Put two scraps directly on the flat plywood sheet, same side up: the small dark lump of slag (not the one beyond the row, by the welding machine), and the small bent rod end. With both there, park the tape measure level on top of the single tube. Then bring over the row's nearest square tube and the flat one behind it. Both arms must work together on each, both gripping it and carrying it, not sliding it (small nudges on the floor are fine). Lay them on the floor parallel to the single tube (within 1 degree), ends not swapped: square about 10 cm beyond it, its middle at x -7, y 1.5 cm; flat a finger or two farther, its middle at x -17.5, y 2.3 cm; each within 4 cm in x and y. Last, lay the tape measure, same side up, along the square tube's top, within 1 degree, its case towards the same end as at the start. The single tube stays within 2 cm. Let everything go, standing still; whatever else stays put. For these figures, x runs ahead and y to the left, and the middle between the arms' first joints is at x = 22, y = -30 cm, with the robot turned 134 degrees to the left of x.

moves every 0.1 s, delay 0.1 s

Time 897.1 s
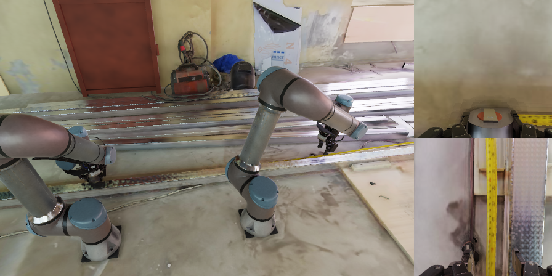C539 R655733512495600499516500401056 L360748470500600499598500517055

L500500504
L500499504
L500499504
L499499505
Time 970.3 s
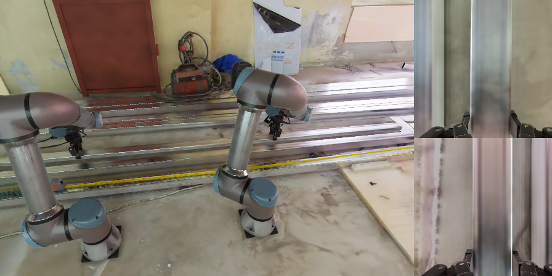C539 R598743552500600500515500401051 L325742512500600501486499599052

R499518492 L500520486
R499515495 L500518490
R500515497 L500517493
R500513498 L500515495
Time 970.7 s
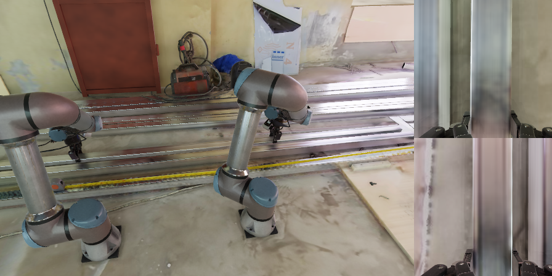C539 R598746550501600500515500401051 L325745510499600501485499599052

R500511499 L500513496
R499510499 L500512496
R499508500 L500511497
R499507500 L500510497
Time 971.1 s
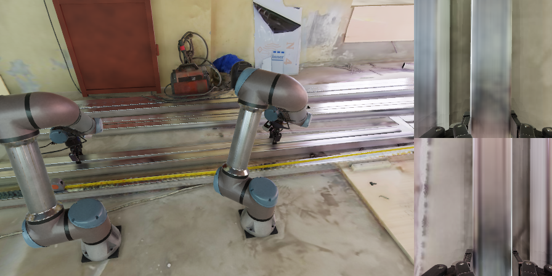C539 R598748550500600500515500401051 L325747510499600501485499599052

R499506500 L500509497
R499505500 L500507497
R499504500500500501514 L500506497499500499514
R499503500500500501510 L500505497499500499509
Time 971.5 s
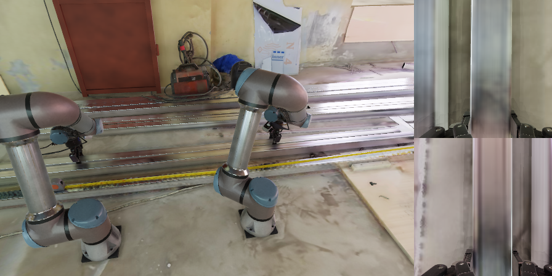C539 R598749550500600500515500401051 L325748510499600501485499599052

R499502500500500501510 L500505496499500499509
R500502500500500500510 L500504497499500500509
R500501500500500500509 L500503497499500500508
R500500499 L501503497
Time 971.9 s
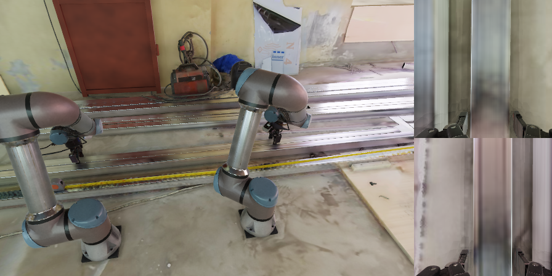C539 R598749550500600500515500401061 L325749510500600501485499599060

R500490499 L501492497
R500479499 L501480498
R502459492500500500493 L500459492
R506441486500500500493 L500440486
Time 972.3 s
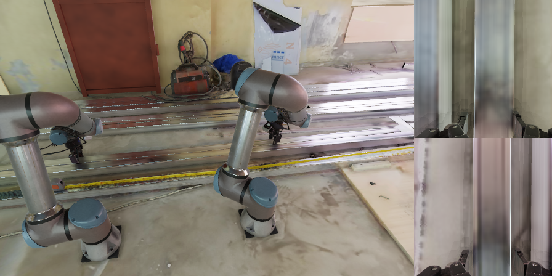C539 R598747550500600500515500401060 L325747508500600499485501599061

R511431472500500500479 L500429472501500500492
R515426459500500500479 L499424459501500500492
R517431455500500500475 L499429454501500500490
R516437454500500500477 L500437452
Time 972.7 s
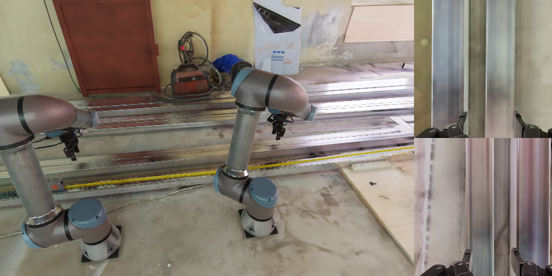C539 R601731543500600500515500401044 L325731501500600499485501599055

R512455465500500500487 L500455463
R507471476500500500491 L500470476
R504484486 L500483486
R501492493 L500490493
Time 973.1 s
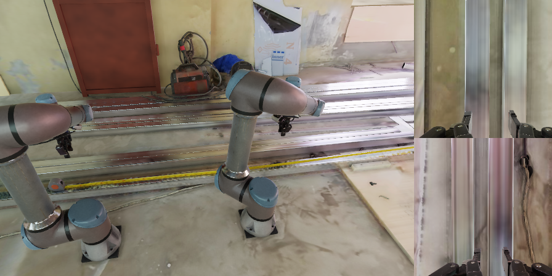C539 R604721535500600499515500401030 L325721493500600499485501599050

R500495497 L500494497
R500497498 L501496499
R500498499 L501497500
hold
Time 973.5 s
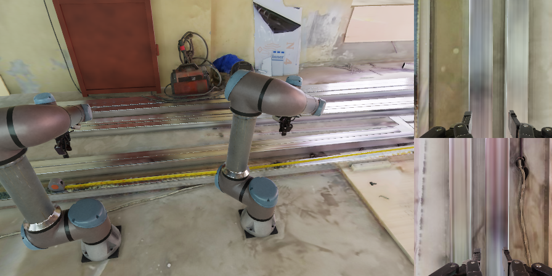C539 R604719534500600500515500401030 L325719492500600500485500599050

hold
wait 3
L498500488
L495497457
L494496417
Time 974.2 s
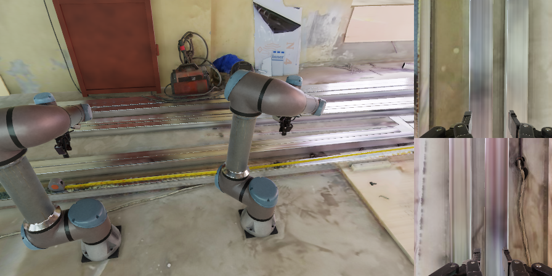C539 R604719534500600500515500401030 L325719488500600500485500599050

L495498383
L498499399
L502504396
L504507416
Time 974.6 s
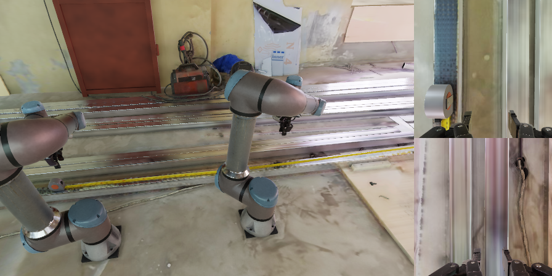C539 R604719534500600500515500401030 L325718466500600500485500599050

L504506439
L503505461
L502503478
L501502489
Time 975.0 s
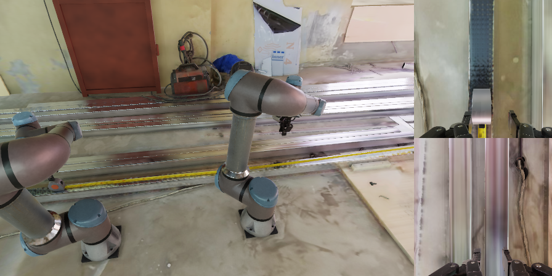C539 R604720534500600500515500401030 L326719452500600500485500599050

L500501494
L500501497
hold
hold
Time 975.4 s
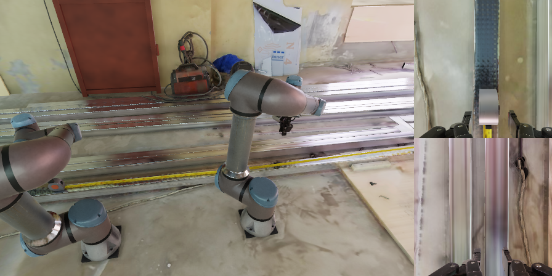C539 R604720534500600500515500401030 L326720451500600500485500599050

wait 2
R506501490
R522504464
R539509429
R550515396
R542513409
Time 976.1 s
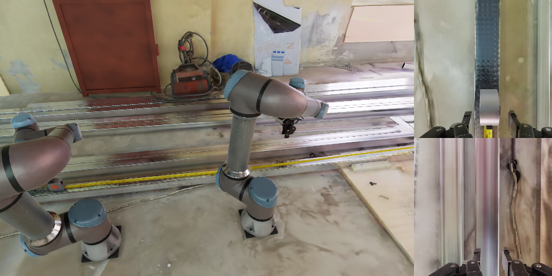C539 R610721524499600499515499401030 L326720451500600500485500599050

R537518398
R527519401
R519518413
R512514437
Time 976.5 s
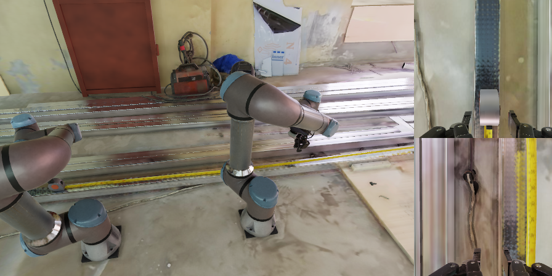C539 R619725500499600499515500401030 L326720451500600500485500599050

R506509461
R503505479
R502502490
R501501495
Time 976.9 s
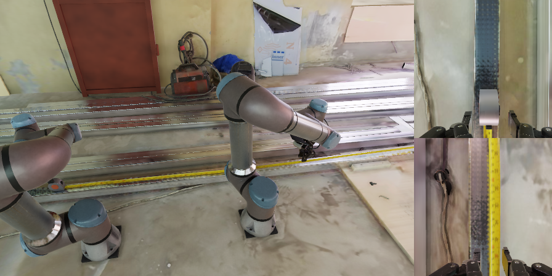C539 R621727490499600499515500401030 L326720451500600500485500599050

hold
hold
hold
R500499502
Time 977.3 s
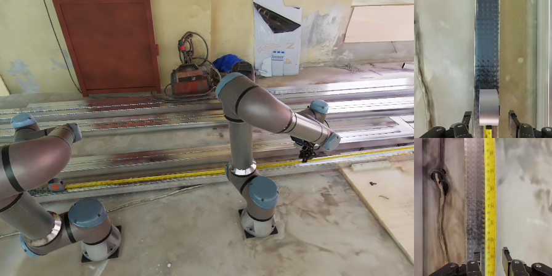C539 R621727490500600500515500401030 L326720451500600500485500599050

R500499502
R500499502
R500499502
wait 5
R500503499 L499504500
R500506500 L498508500
R500508500 L497511500
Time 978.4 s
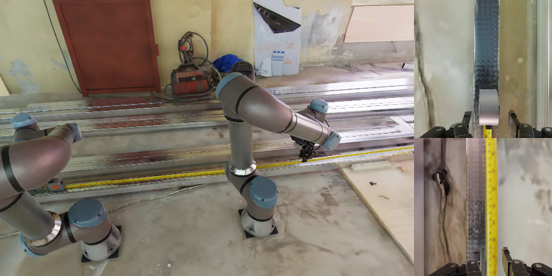C539 R621727490500600500515500401030 L326720451500600500485500599050

R500510500 L497514499
R500510500 L497514499
R500509500 L497514499
R499509500 L497513499
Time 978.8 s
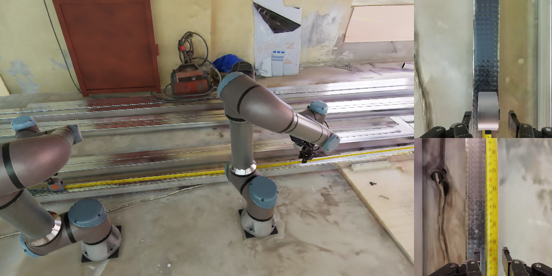C539 R621730490500600500515500401030 L325723451500600500485500599050

R499507499 L498511499
R499506499 L499510499
R499505499 L499509499
R500504499 L500508499
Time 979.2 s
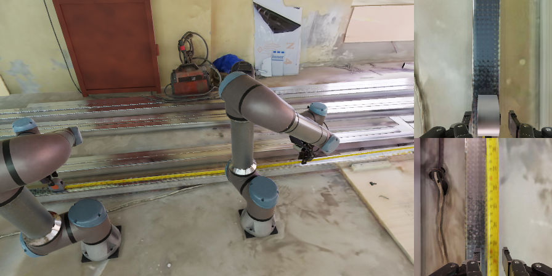C539 R621731490500600500515500401030 L324725451500600500485500599050

R500504500 L500508499
R500503500 L500508499
R500503500 L500507499
R500503499 L500507499
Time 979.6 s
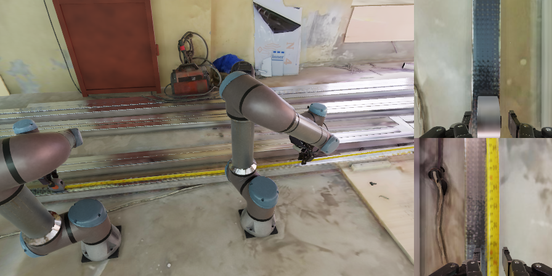C539 R621732490500600500515500401030 L324727451500600500485500599050

R499502499 L500506499
R499502499 L500506499
R500502499 L500506499
R500502500 L500506499
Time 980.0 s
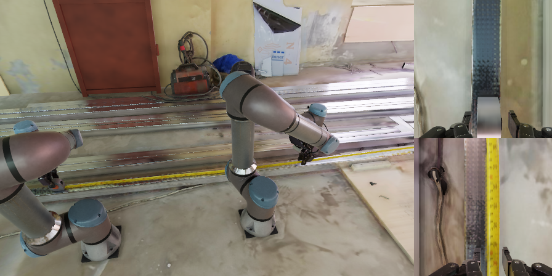C539 R621732490500600500515500401030 L324728451500600500485500599050

R500502500 L501506499
R500502500 L501505499
L501505499
R500502500 L500505499
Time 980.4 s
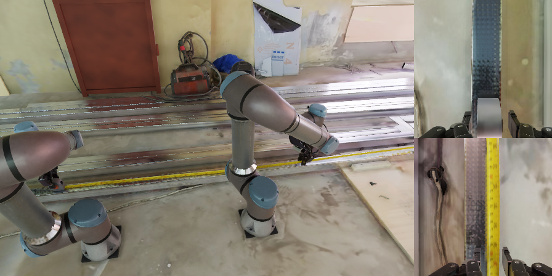C539 R621733490500600500515500401030 L324729451500600500485500599050

L500505499
L500505499
L500504499
L500503499
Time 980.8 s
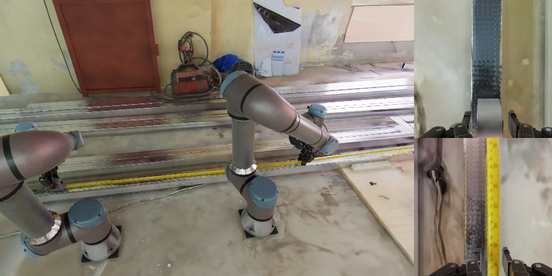C539 R621733490500600500515500401030 L324730451500600500485500599050

L501502499
L501502499
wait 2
R500500500500501500470 L500501500500500500460
R500500500500501500470 L500500500500500500460
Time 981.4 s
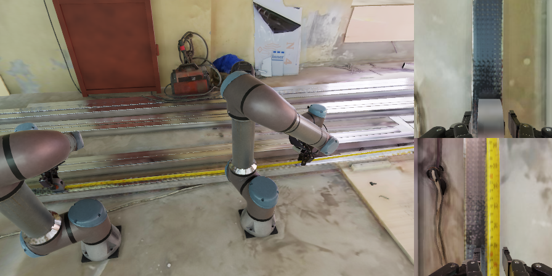C539 R621733490500600500515500401030 L324731451500600500485500599050

R500500500500501500470 L500500500500500500460
hold
R500500500500500500483 L500500500500500500462
R500500500500500500486 L500500500500500500472
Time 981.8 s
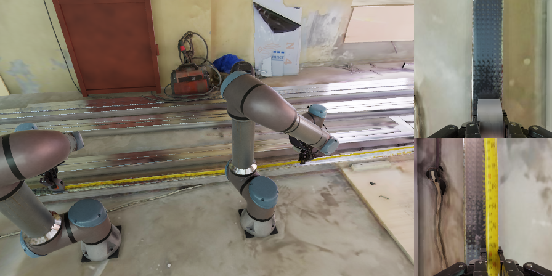C539 R621733490500600500514500401014 L324731451500600500485500599028

R500500500500500500486 L500500500500500500472
R500500500500500500487 L500500500500500500472
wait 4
R500496500 L500495500
R500492500 L500491500
R500485500 L500485500
R500479500 L500478501
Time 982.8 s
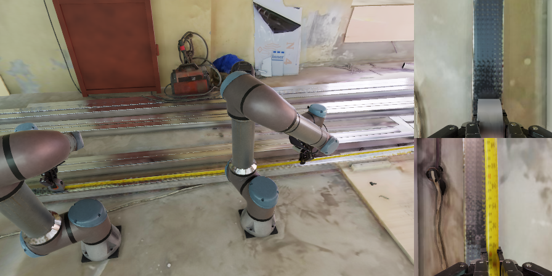C539 R621732490500600500514500401013 L324730450500600500485500599028

R500482500 L500481501
R500487500 L500486501
R500492500 L500491501
R500495500 L500494501
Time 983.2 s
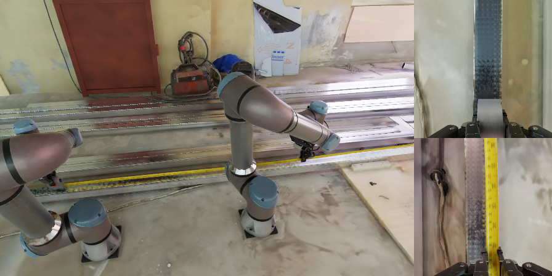C539 R621728490500600500514500401013 L324726450500600500485500599028

R500497500 L500496501
L500497501
L500498501
L500498501
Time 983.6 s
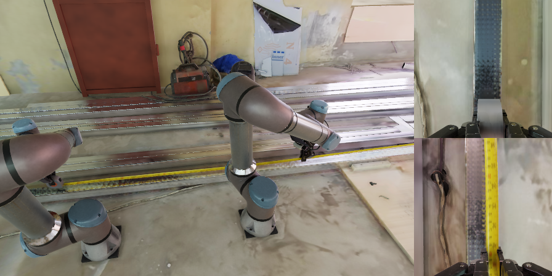C539 R621728490500600500514500401013 L324725450500600500485500599028

L500498501
R495500504 L495498505
R490500507 L490499508
R486500511 L485499512
R484500511 L484499512
R483500513 L483499514
R482501513 L482499514
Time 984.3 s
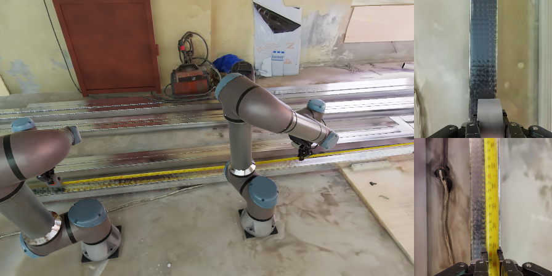C539 R617728493500600499514500401013 L321725453500600500485500599028

R481501514 L481499515
R480501515 L480499516
R480501515 L480500516
R483501513 L483499514
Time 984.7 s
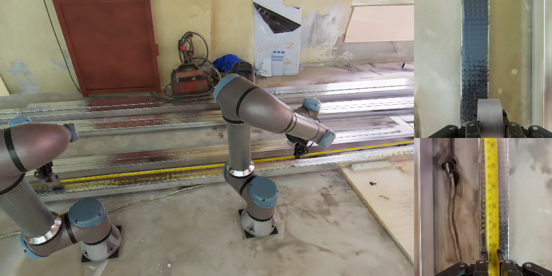C539 R613728496500600500514500401013 L317726456500600500485500599028

R483501513 L482500514
R482501513 L482499514
R481501513 L481499514
R480501514 L480499515
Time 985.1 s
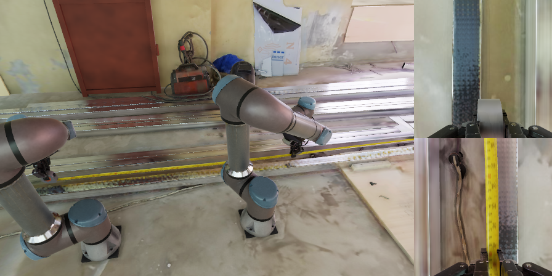C539 R608728499500600500514500401013 L312726460500600500485500599028

R480501515 L480499515
R481501514 L481500515
R481501515 L481500515
R481501515 L481500515
